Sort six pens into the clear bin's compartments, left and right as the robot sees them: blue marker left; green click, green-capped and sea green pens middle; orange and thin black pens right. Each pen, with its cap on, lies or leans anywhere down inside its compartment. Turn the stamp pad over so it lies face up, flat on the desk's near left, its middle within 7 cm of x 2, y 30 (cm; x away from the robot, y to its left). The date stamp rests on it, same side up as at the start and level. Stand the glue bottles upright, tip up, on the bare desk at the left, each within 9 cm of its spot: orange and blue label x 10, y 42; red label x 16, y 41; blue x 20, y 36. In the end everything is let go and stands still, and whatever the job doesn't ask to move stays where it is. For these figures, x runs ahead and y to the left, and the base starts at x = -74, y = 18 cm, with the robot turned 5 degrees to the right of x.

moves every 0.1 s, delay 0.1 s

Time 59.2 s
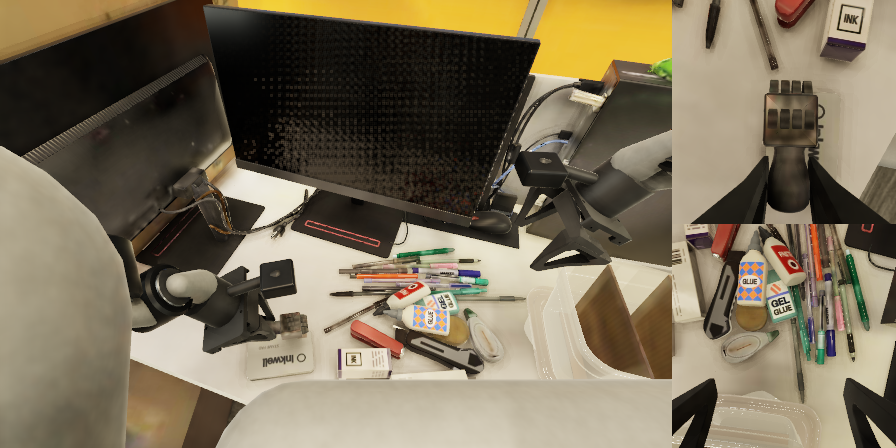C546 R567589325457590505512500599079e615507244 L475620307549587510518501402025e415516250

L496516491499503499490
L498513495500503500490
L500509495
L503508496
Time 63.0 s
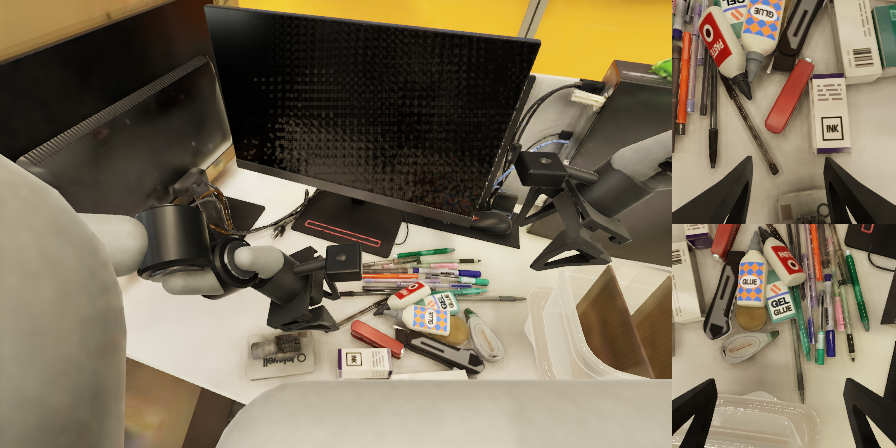C546 R567589325457590505512500599079e615507244 L503612311561579501495505400046e416522264

L537495513504507496500
L538496510503507495500
L536498512502506495500
L533500510502505495500
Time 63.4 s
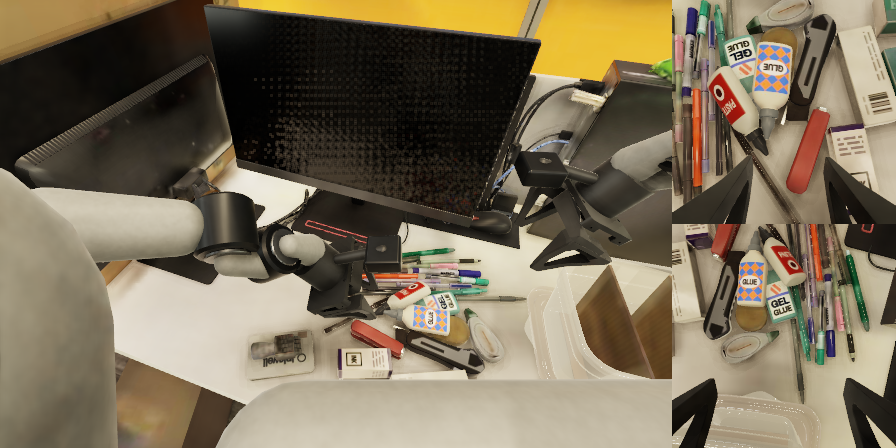C546 R567589325457590505512500599079e615507244 L517611315565576497486509401046e421528276

L523499506501503497500
L517504503501502498500
L514508504
L514509503
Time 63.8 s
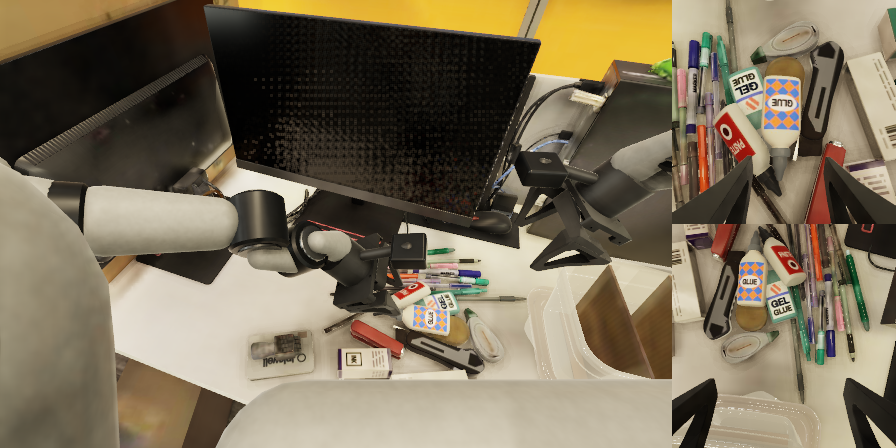C546 R567589325457590505512500599079e615507244 L526612317568573495482510402046e424533282

L512507504
L509506505501500499500
L507505504
L507503504
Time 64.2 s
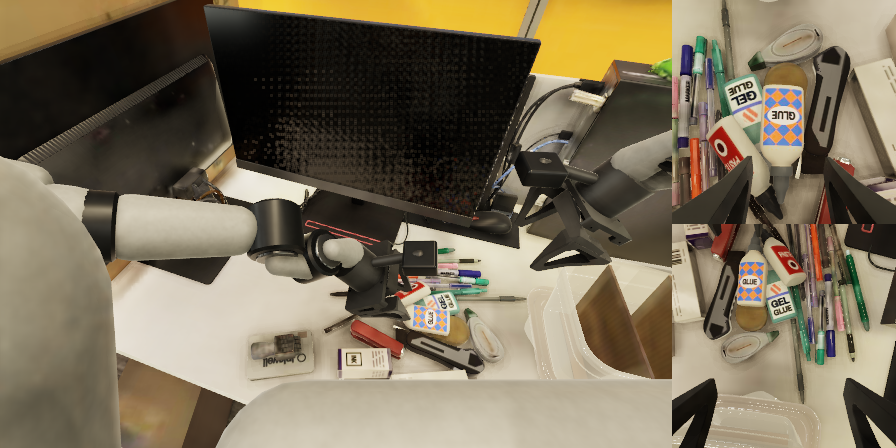C546 R567589325457590505512500599079e615507244 L530616317568573494481510402046e427537285

L508502504
L507504504501500500500
L506503504
L503501504
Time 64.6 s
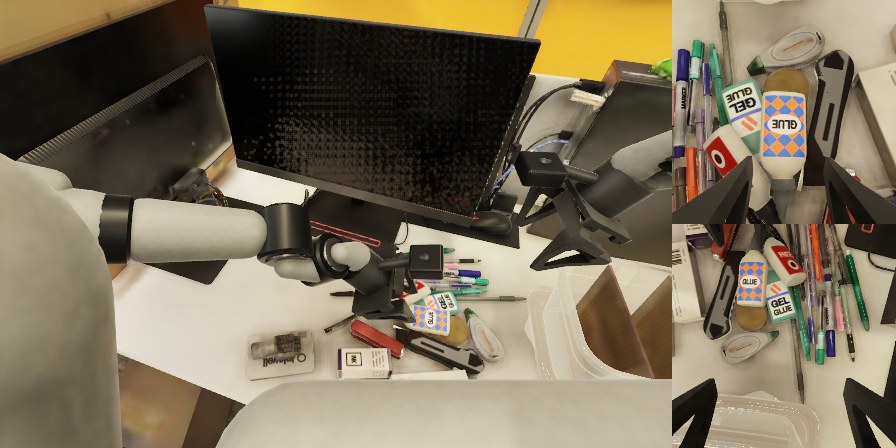C546 R567589325457590505512500599079e615507244 L532617317568573494480510402046e428539287

L501499505
L500499505
L501499505
L501499504
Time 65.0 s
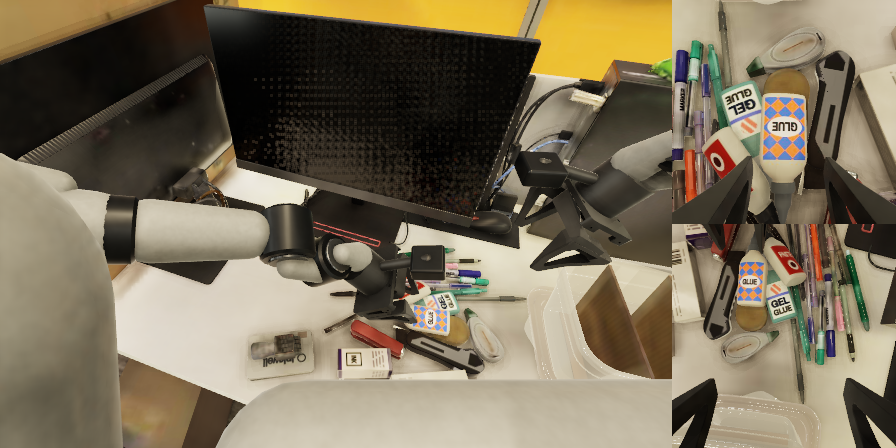C546 R567589325457590505512500599079e615507244 L533618317568573494480510402046e428540287

L500500503
hold
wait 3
L507508500500501499500
L512515499
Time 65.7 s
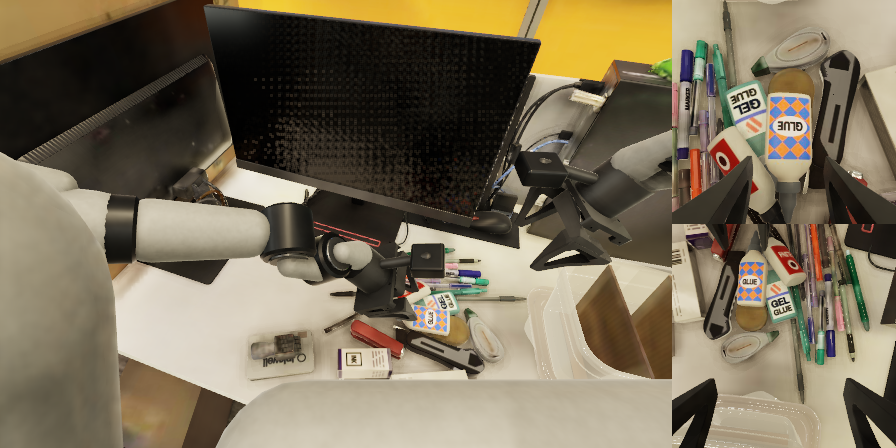C546 R567589325457590505512500599079e615507244 L533618318568573495481511402046e429541288

L512514496500501498500
L511511496
L508511498
L508509496
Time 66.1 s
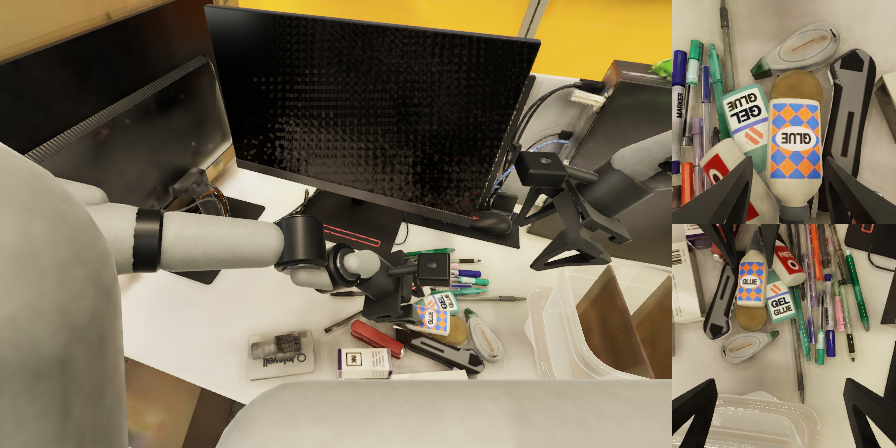C546 R567589325457590505512500599079e615507244 L537623319569572495481512403046e431546290

L507507496499500498500
L505504497
L504505498
L505505498
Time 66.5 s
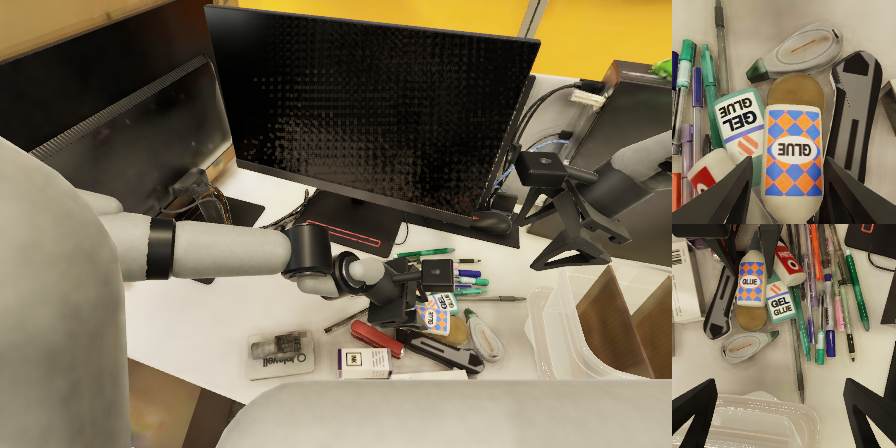C546 R567589325457590505512500599079e615507244 L539626318570571495481512402046e433549291

L506506497
L506506497
L504504497
L502502498
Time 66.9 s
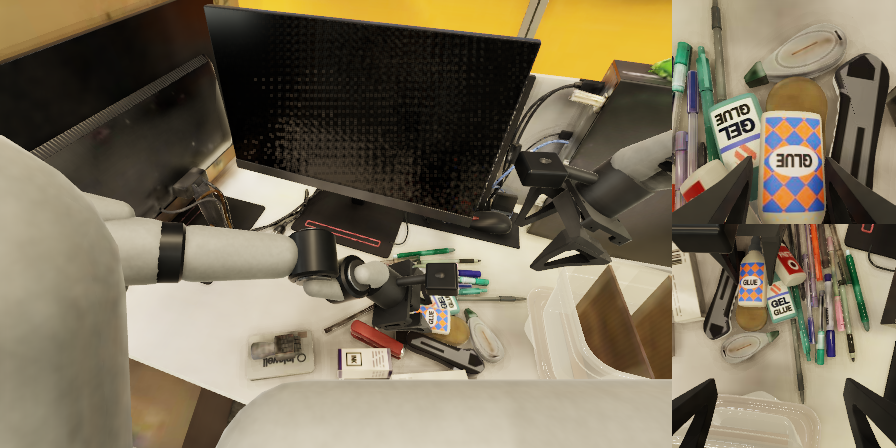C546 R567589325457590505512500599079e615507244 L541628318570571495481512403046e434551292

hold
L500501498
L500501498
L500501498
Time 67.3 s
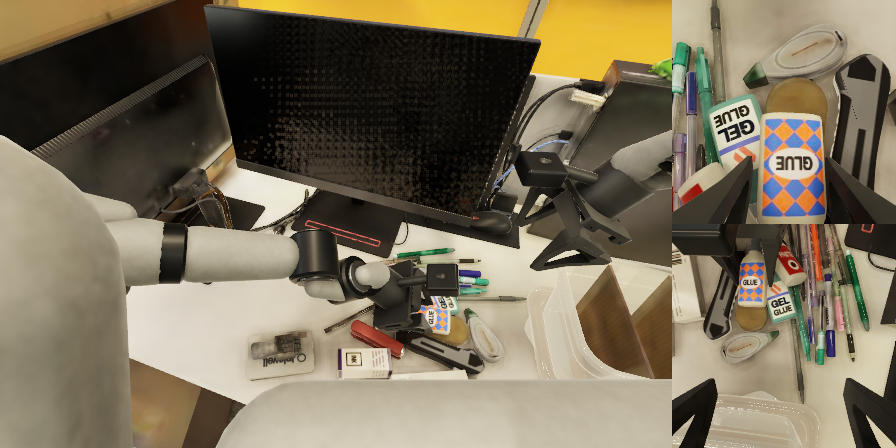C546 R567589325457590505512500599079e615507244 L541628318570571495481512403046e435551292

hold
L500500499500500500494
L500500499500500500494
L500500500500500500488
L500500500500500500488
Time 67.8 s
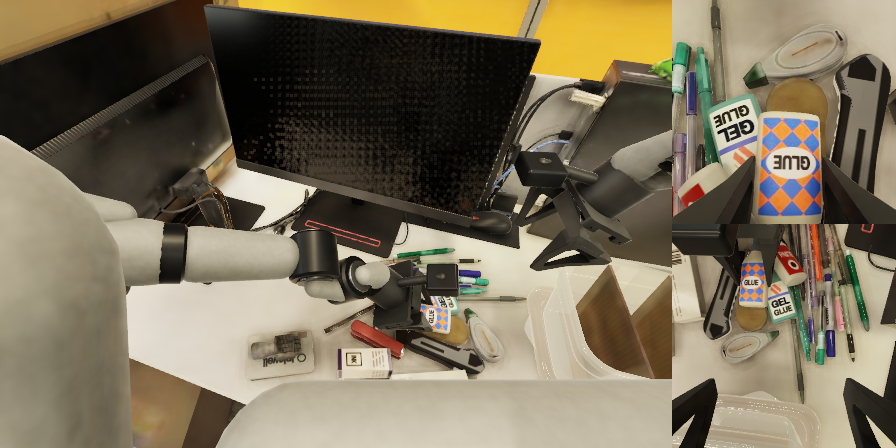C546 R567589325457590505512500599079e615507244 L541628318570571495481512403042e435551292

L500500499500500500494
L500500500500500500494
L496488501500500500494
L492476500500500500504
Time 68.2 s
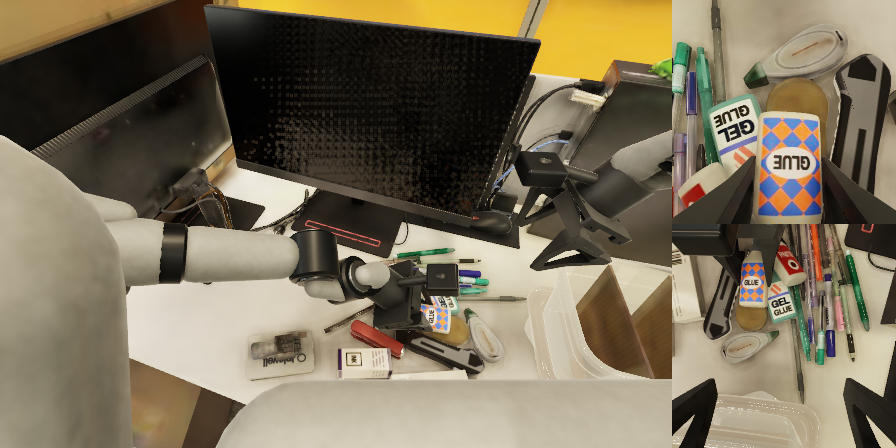C546 R567589325457590505512500599079e615507244 L541628318571571495481512403041e434550291

L489469500
L485472502
L490483502
L496493502
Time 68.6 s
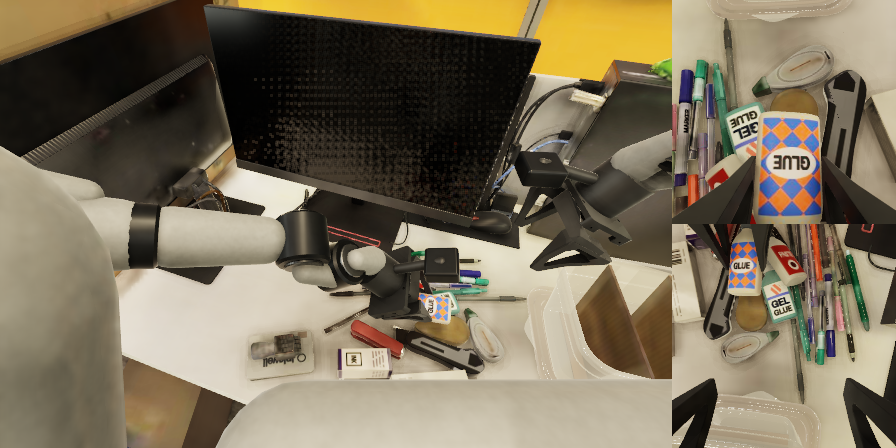C546 R567589325457590505512500599079e615507244 L538617318571570496481514403041e431543290

L498499500
L498500499
L498500499
L498500499
hold
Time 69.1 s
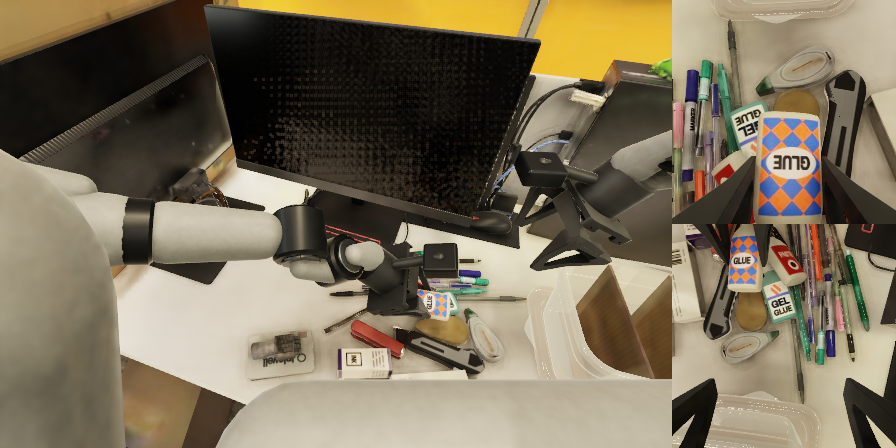C546 R567589325457590505512500599079e615507244 L537617318571570495481513403041e430542289

hold
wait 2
L487494501500499508500
L474490502499497516500
L469486503500496519500
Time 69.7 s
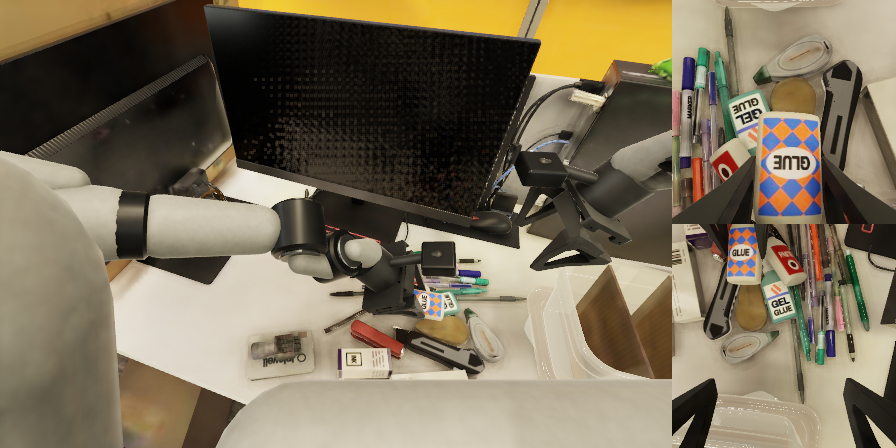C546 R567589325457590505512500599079e615507244 L534616318565576495482510402041e430539289

L469487502500496519500
L469487502500496519500
L468489501499496519500
L467492500499496519500
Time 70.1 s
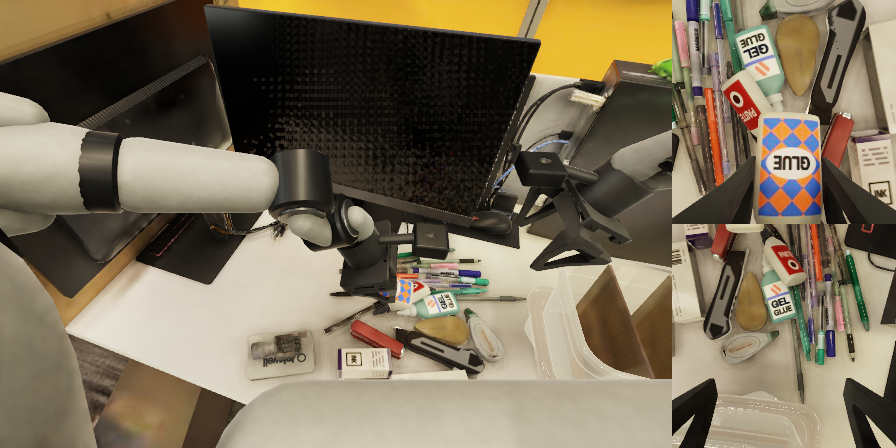C546 R567589325457590505512500599079e615507244 L521609320542591499486505401041e431526288

L467494500499496519500
L467497500499496519500
L468499501499497519500
L467503501499497519500
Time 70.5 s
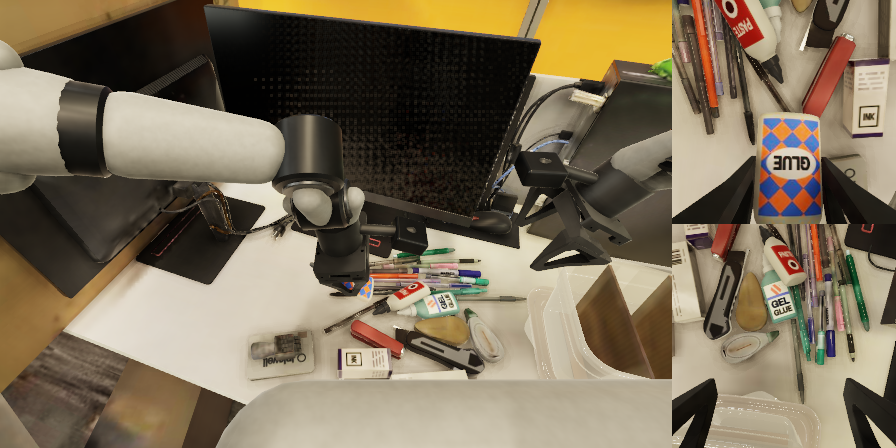C546 R567589325457590505512500599079e615507244 L506607321516599500493501400041e433518287

L465505502500496519500
L464507502499496519500
L464508503499497519500
L479505504500499512500
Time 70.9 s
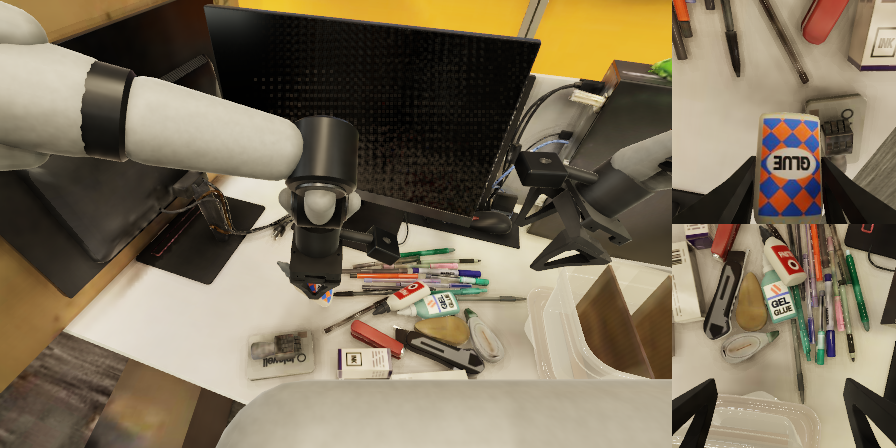C546 R567589325457590505512500599079e615507244 L491609321489599497500497400041e438514289

L480505503500499512500
L470506503500497516500
L477506502500498512500
L479505503500499511500
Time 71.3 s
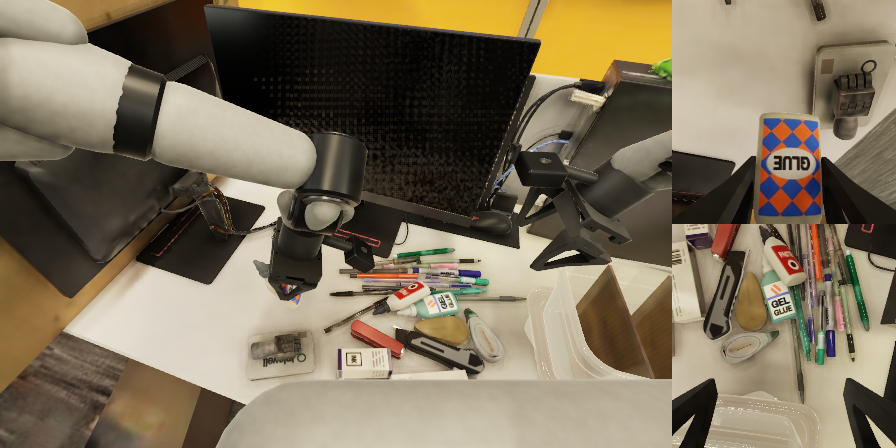C546 R567589325457590505512500599079e615507244 L480611321471595495506496400041e443513292

L470506504500498516500
L477505503500498512500
L480504504500499512500e519497508
L470506503500497517500e525499510
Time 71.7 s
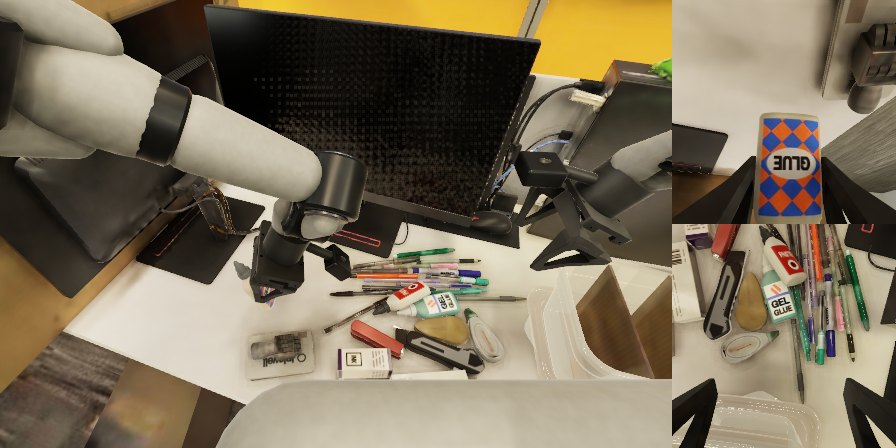C546 R567589325457590505512500599079e615507244 L470613322455589492510496401041e447513294

L477504504501498513500
L481504504500500511500
L470506503500498516500
L476505502500498513500
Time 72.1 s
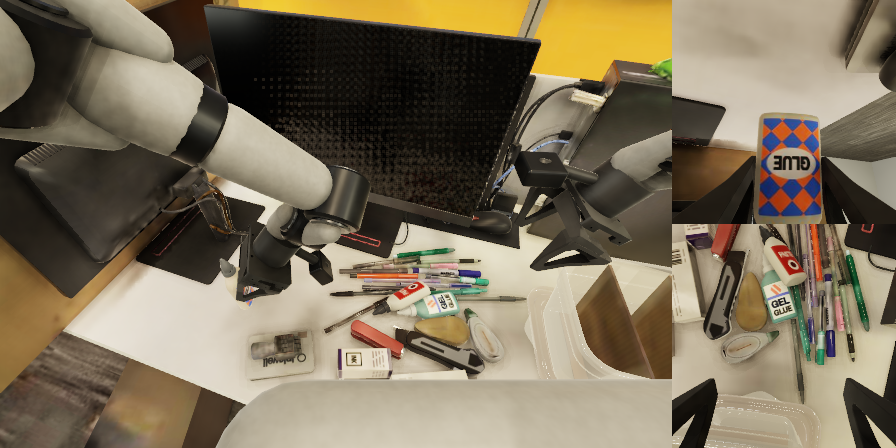C546 R567589325457590505512500599079e615507244 L460614323439579490515499401041e455513297

L485513501499500508500e513510508
L485517500499500507500e512513508
L482519501499500507500
L486516500499500505500
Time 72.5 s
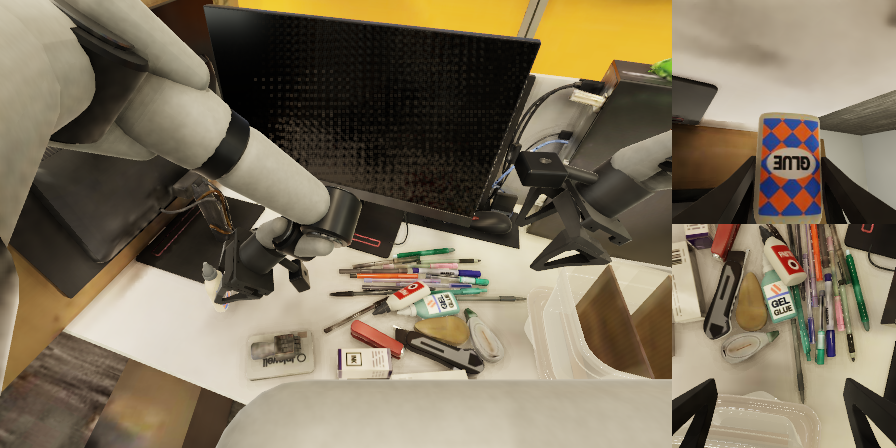C546 R567589325457590505512500599079e615507244 L452618324430570487519500402041e459518300

L492511500500501504500
L494511500
L496511502
L497510502e507505503
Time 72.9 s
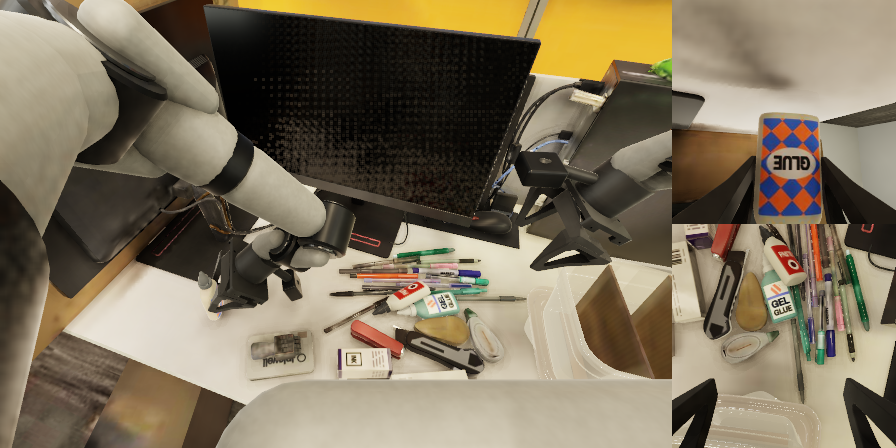C546 R567589325457590505512500599079e615507244 L449622323428567485520500402041e460522302

L498509503e508503503
L500509502
L499509503
L499510501
